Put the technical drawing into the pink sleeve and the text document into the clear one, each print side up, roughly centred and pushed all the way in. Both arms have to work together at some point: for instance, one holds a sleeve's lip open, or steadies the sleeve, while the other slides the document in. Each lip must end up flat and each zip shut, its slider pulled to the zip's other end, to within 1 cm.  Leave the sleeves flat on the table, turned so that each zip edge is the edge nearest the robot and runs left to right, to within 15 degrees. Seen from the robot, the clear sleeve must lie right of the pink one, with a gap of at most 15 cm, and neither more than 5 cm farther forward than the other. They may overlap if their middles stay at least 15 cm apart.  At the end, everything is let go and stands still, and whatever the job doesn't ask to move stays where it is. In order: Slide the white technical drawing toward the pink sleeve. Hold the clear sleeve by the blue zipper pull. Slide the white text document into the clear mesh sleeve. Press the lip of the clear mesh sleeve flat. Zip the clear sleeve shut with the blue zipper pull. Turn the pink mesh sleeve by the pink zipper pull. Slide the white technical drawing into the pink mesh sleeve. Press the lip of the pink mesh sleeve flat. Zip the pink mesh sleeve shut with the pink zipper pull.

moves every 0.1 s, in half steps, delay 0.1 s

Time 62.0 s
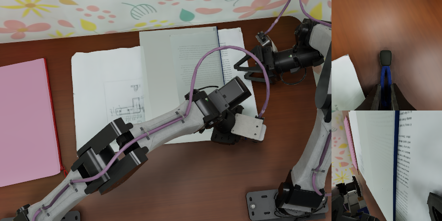C575 R548742344412547493547588503089 L550753301556580480471497404010

R500504498
R500504498
R500504498
R500504498
R500504498
R500504498
R500504498
R500500498
R500496498
R496490498499498488500
R494486497500498478500
R488484497502498464500
R484482498503498452500
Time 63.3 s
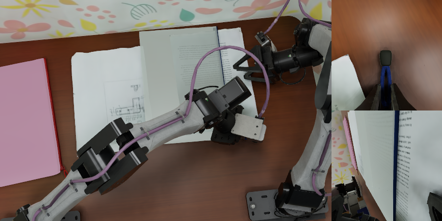C575 R547742344414550492550587504089 L550753301556580480471497404010

R486480500504502446500
R491476507506506444500
R497472512508508445500
R498472514510508445500
R503478512510510445500
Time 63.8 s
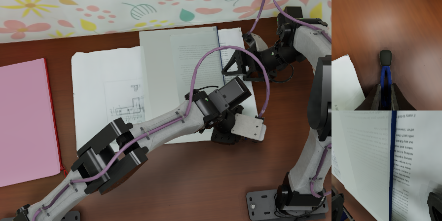C575 R542743342438578490577563509089 L550753301556580480471497404010

R509480511510510445500
R515482512510510447500
R521482512512510447500
R522480517514510447500
R524476521516508445500
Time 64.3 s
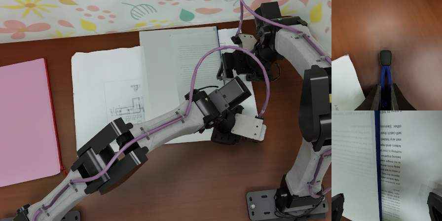C575 R543746341464593490592537510089 L550753301556580480471497404010

R522476523518508452500
R521476525517508456500
R520486522516510470500
R514492522512510479500
R508492521511508489500
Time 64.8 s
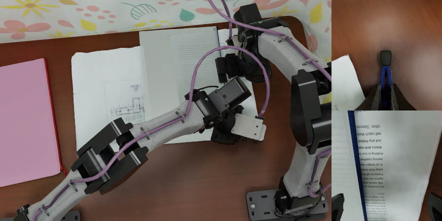C575 R546749341491599494599510513089 L550753301556580480471497404010

R502498514509508495500
R499502512506506499500
R497502508506506501500
R497504508504506500500
R497504506504506500500
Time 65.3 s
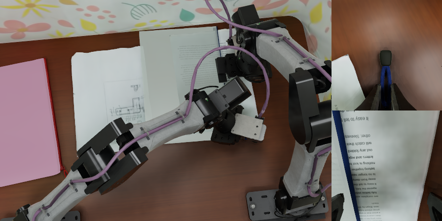C575 R547752343494600496599506512089 L550753301556580480471497404010

R497502508506506501500
R497504508504506500500
R498506504504506500500
R498504504504506500500
R498504504504506500500
R498504504504506500500
R497504506504506500500
R498504504504506500500
R498504504504506500500
R498504504504506500500
R498504504504506500500
R499498508503508506500
R501490510503508512500
R503478512505512525500
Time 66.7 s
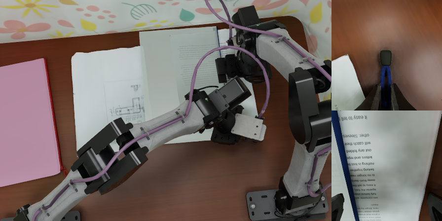C575 R547752343493600496599507511089 L550753301556580480471497404010

R502466516506514535500
R504460519507516545500
R502456516508516551500
R498456514508516555500
R495454511510514557500
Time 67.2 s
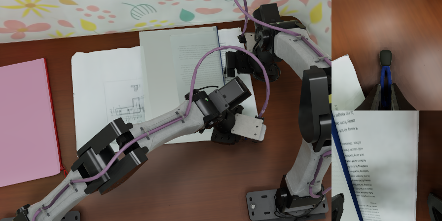C575 R549750345470595499595530500089 L550753301556580480471497404010

R497456512510514557500
R497456510510512557500
R499456510510512557500
R501458510510512557500
R499458510509512559500
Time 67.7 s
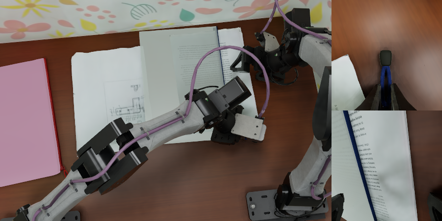C575 R552746346441581505580559491089 L550753301556580480471497404010

R497458512511512562500
R495464509512510556500
R493468509511508549500
R489478509510504535500
R489488509509502523500
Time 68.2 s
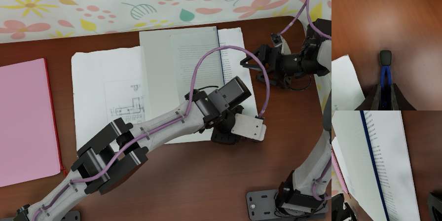C575 R555744347421560513559580486089 L550753301556580480471497404010

R489490505507500513500
R494496503505500509500
R498504502
R498504502
R500506500
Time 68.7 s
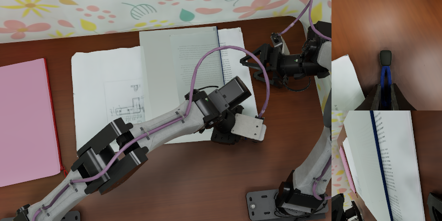C575 R553743347418555515554583489089 L550753301556580480471497404010

R500506498
R500506498
R502506496
R502506496
R502506496
R502506496
R502506496
R502506496
R496506496
R492506495
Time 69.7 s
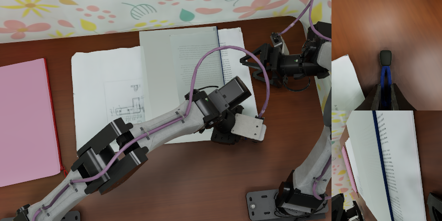C575 R553743348417554515553584489089 L550753301556580480471497404010

R481506494
R471506493497500494500
R460504494495502493500
R458504493493504493500
R464504496491508495500
